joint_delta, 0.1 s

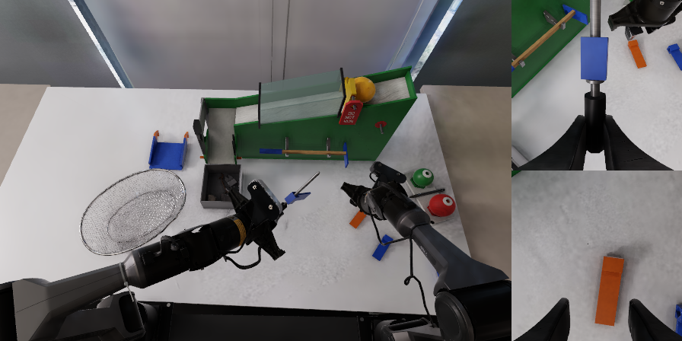R joints 16 90 -48 -17 37 56, 317 -263 95, 32 -13 -94, -50 -86 -5, 44. L joints -63 74 -54 22 26 -25, 223 -13 249, 52 -55 -65, -78 -62 -9, 14. Camera 3 0 875, 46 5 -89, 6 -100 -2

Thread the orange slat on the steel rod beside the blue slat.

R500522482509533525501 L500500500500500500486
